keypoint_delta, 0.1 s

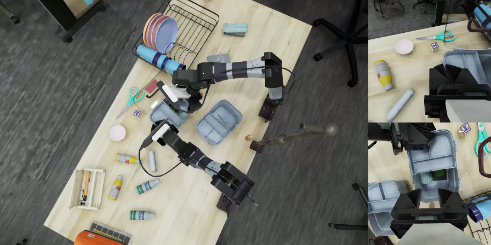R -7 1128 301, -30 91 -28, -62 4 79, 50. L -142 1151 210, -62 51 59, 69 0 72, 4. Camera 1244, -1 98 19, 100 1 0

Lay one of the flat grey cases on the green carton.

R502492504483499506490493501 L500500500496500496502500503
